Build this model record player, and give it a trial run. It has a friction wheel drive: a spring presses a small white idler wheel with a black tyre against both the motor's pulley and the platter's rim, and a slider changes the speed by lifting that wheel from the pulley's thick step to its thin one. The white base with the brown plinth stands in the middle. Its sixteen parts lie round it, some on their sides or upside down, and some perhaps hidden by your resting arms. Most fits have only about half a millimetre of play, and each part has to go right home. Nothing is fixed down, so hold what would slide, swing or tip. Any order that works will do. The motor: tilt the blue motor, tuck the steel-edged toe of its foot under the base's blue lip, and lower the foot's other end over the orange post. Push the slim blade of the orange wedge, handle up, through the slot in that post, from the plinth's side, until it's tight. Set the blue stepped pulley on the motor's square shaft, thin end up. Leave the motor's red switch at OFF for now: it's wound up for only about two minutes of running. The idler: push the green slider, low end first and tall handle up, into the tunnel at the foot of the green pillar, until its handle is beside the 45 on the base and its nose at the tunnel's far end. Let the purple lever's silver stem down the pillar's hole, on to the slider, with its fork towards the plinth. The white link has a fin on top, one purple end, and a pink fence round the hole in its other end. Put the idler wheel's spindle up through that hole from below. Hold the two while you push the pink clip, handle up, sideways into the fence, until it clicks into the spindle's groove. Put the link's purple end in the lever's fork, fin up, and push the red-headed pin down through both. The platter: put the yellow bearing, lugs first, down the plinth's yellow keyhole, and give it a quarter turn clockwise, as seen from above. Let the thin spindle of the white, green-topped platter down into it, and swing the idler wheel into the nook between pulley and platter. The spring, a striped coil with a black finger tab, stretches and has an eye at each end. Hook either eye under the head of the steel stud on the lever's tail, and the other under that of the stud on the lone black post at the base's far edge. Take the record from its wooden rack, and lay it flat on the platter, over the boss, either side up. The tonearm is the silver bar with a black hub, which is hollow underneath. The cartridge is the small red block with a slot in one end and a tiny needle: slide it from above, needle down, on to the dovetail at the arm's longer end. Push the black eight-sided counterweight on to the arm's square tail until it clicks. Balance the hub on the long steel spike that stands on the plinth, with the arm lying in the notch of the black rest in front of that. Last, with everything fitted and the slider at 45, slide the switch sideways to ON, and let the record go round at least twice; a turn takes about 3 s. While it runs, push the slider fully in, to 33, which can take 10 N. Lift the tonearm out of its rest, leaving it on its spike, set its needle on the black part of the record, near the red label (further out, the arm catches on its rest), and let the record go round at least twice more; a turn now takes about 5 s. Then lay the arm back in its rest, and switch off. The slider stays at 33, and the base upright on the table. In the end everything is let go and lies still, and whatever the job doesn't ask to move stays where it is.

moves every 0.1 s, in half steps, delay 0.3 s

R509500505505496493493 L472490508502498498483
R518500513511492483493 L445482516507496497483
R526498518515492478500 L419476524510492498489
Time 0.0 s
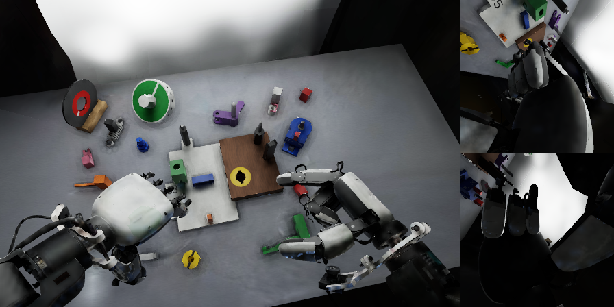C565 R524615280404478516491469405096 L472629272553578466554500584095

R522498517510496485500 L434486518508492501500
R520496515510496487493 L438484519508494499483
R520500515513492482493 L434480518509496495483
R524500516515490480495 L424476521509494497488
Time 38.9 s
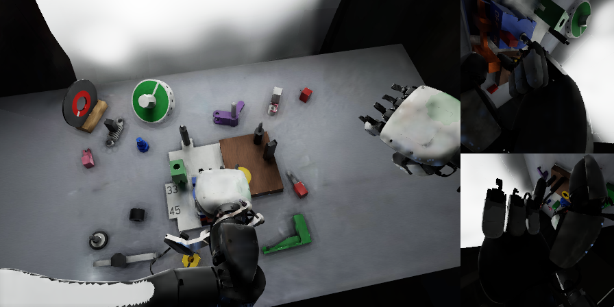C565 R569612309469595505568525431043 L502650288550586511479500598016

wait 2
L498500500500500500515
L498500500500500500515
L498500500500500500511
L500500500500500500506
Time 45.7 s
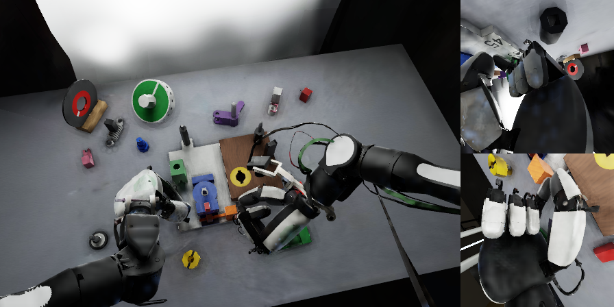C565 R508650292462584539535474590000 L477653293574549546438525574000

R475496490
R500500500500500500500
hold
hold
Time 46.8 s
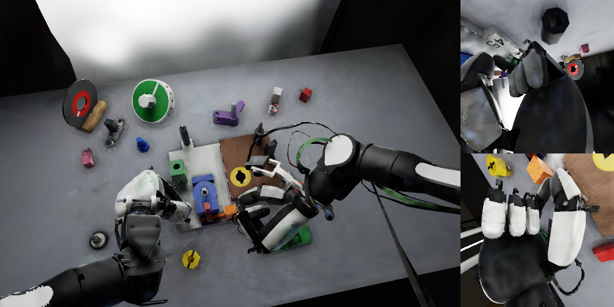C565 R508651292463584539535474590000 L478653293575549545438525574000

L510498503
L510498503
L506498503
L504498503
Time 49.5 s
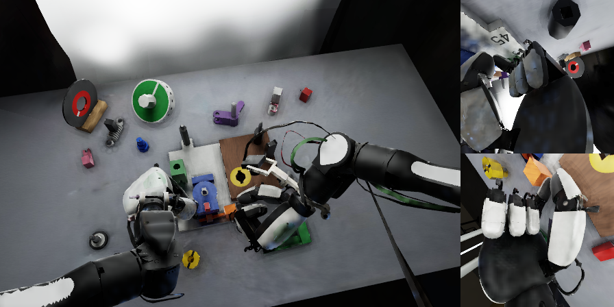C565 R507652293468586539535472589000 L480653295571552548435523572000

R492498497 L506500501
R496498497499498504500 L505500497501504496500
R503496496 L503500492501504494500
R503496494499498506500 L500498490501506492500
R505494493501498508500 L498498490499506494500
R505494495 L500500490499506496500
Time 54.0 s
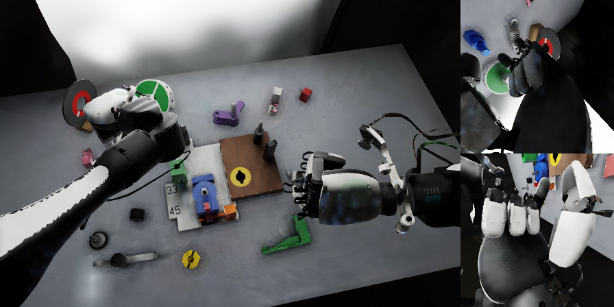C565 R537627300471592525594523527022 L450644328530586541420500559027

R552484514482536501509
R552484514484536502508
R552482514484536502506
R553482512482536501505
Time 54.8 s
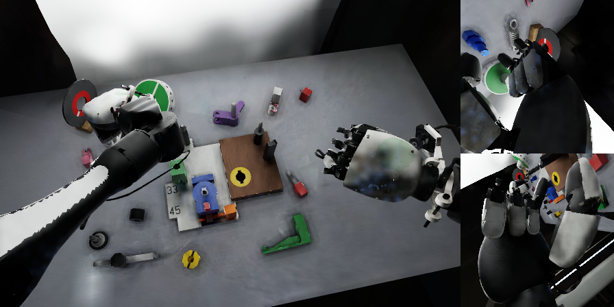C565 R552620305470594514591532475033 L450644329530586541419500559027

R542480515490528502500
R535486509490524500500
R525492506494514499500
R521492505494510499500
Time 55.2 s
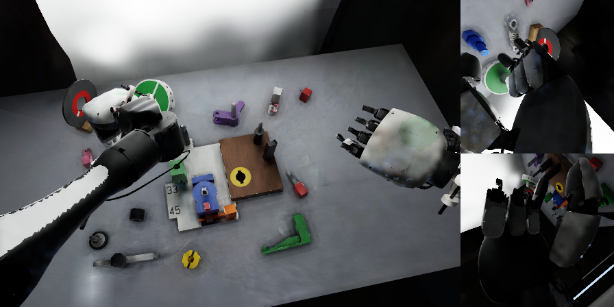C565 R561616307469595509580531449033 L450644329530586541419500559027

R521494505494512499500
R523494508494514497500
R521494507494514499500
R521492507494512499500
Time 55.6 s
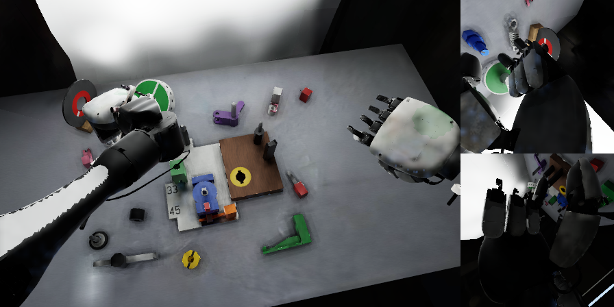C565 R564614308468595507574529439033 L450644329530586541419500559027

R521494505494512499500
R517496505496508497500
R512500502
R508500501
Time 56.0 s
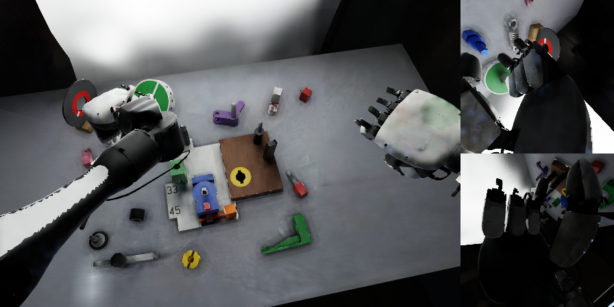C565 R566613309467594506569528433033 L450644329530586541419500559027

R508502501
R508502501
R508502501
R508502501
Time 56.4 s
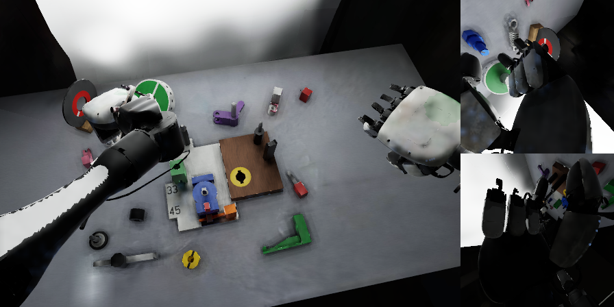C565 R567612309467594505567527431033 L450644329530586541419500559027

R504500501
hold
hold
hold
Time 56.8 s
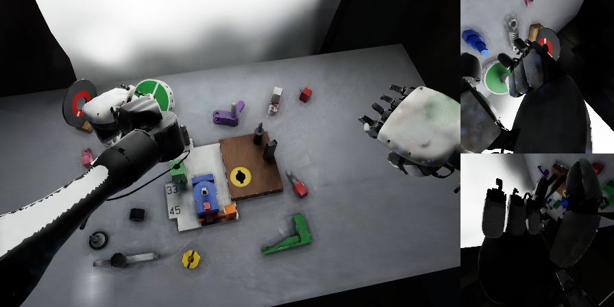C565 R568613309468595505567526430033 L450644329530586541419500559027

hold
L500518500
L500532502500502502500
L500538500
L501530494
L503526496
L502522498
L500524498
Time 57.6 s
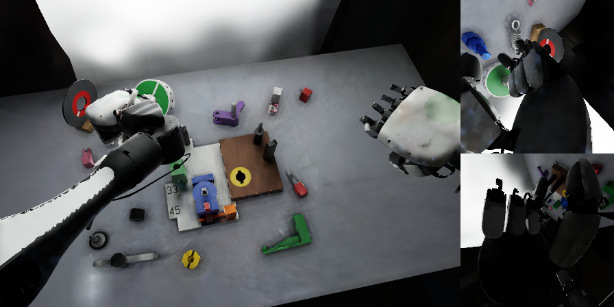C565 R568613309468595505567526430033 L450648329529586541420499560027

L501522496
L501520496
L501520496
L500520498
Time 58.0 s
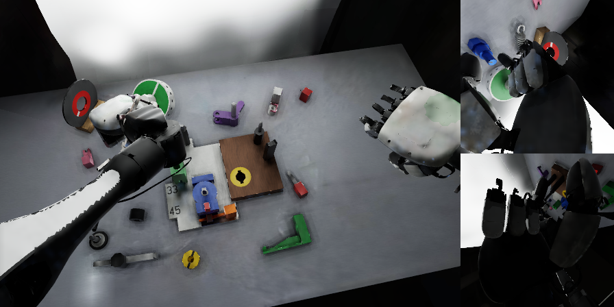C565 R568613309469595505567526430033 L450651330529586541420499560027

L500516498
L500510498
L501506496
L501504496498502500470
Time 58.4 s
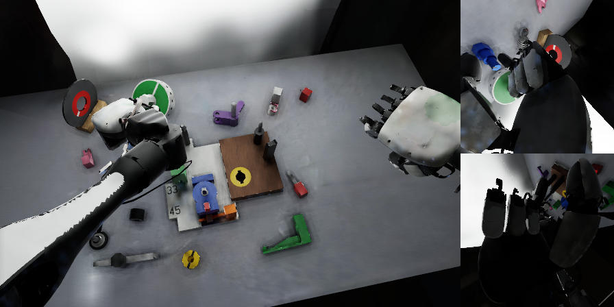C565 R568613309469595505567526430033 L450654330529586541420499560027

L501504496498500500470
L500504498500500500483
L500502498500500500488
L500502498500500500488
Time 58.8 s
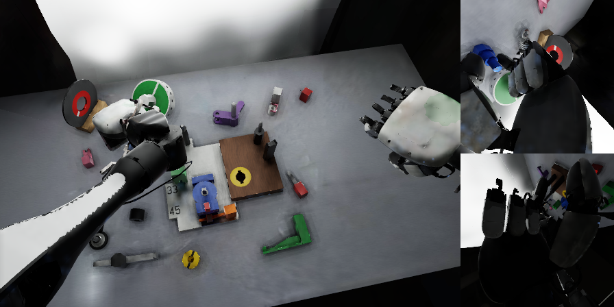C565 R568613309469595505567526430033 L450654330529586541420499560020

L498502498500500500488
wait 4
L502476500
L502450500502502500490
L502446502512512500490
L497448508522522503490
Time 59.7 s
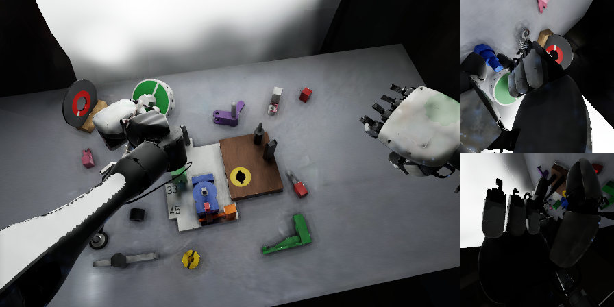C565 R568613309469595505567526430034 L450655330529586541420498560017

L496462499522528503490
L497470493522530501490
L500474490524532502490
L498474488524532502490
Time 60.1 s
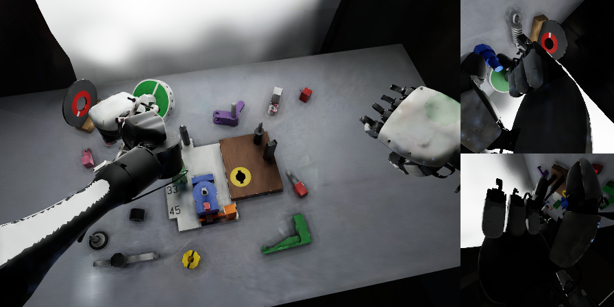C565 R568613309469595505567526430034 L451647330532583545427492567017

L500474486522532501490
L502476484522532501490
L504476484520532501490
L505478483518534503490
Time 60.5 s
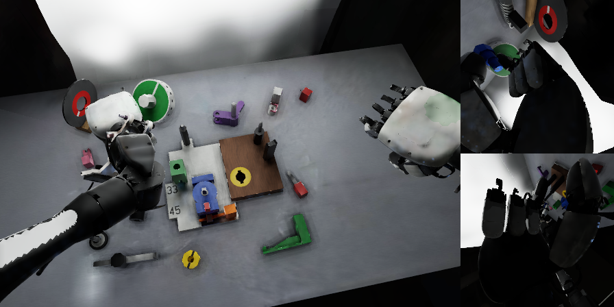C565 R568613309469595505567526430034 L452642329541576551441479578017

L505478481518534503490
L505480481516534502490
L507484479512536504490
L509484479512536504490
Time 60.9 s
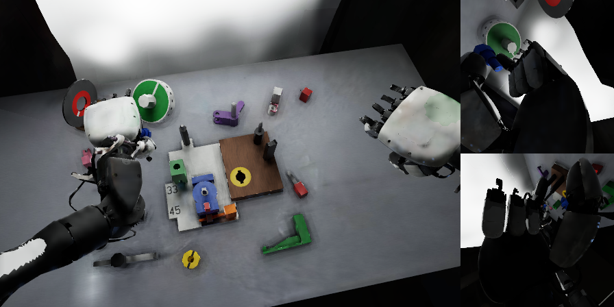C565 R568613309469595505567526430034 L456637327555567551464465586017

L507486481508536503490
L507488483507536505490
L507488483505536507490
L509488483503536509490
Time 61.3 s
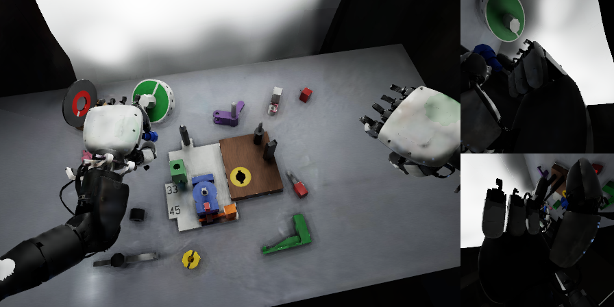C565 R568613309469595505567526430034 L460634323566563542485457589017

L508486485501534508490
L510484487501534508490
L512486488498534510490
L514488488497534510490
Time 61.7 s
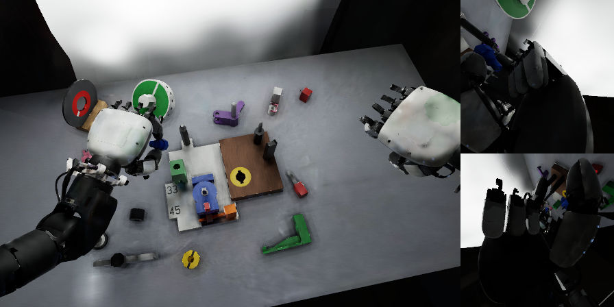C565 R568613309469595505567526430034 L466633317574564521515454588017

L518486489495534509490
L520486489494532511490
L524488489494530515490
L530488486493530517490
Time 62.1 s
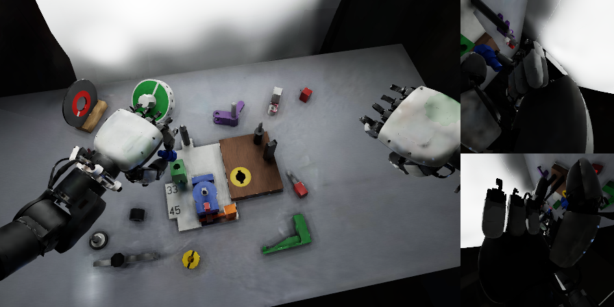C565 R568613309469595505567526430034 L471633312574568500538459583017

L539488484491528519490
L543488482491528519490
L543490484495522521490
L545492487497518518490
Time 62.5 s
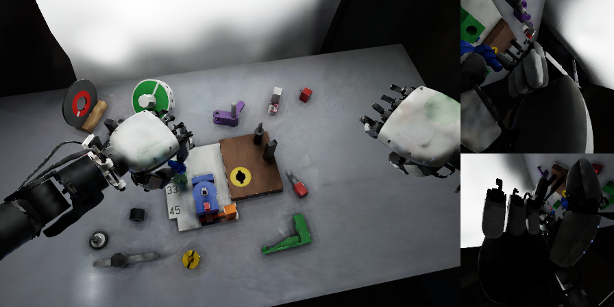C565 R568613309469595505567526430034 L476633306561575475564472572017

L542492488498516514490
L529490496501508508490
L522496501503504509490
L516502498503506509490
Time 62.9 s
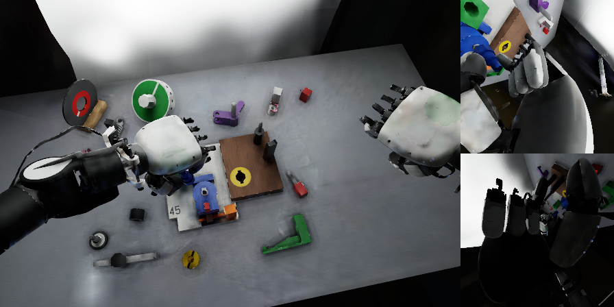C565 R568613309469595505567526430034 L482634301544581462577488563017

L514504498501506508490
L519502497501504508490
L518500499503504509490
L518500499501504508490
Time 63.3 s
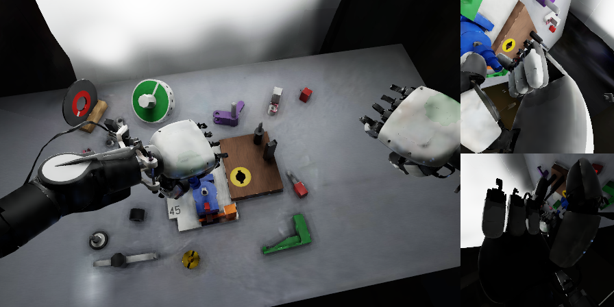C565 R568613309469595505567526430034 L484635299536584460580494560017

L516500498501504506490
L514496504
L510494503
L505492505
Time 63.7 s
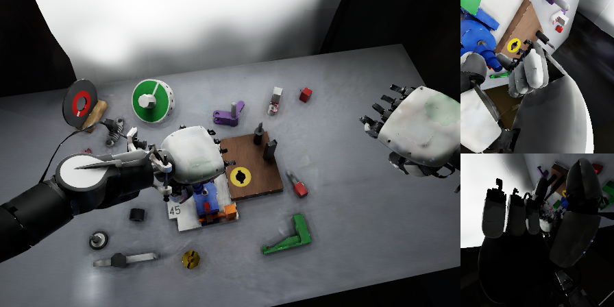C565 R568613309469595505567526430034 L486637298529586458582501558017

L503492507
L503492507
L503492507
L501494504
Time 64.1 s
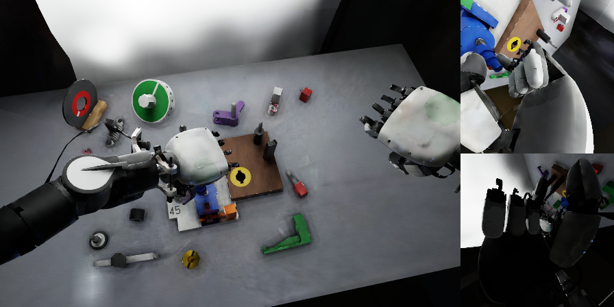C565 R568613309469595505567526430034 L487638298528586458582501557017

L502498502
hold
hold
L502506500
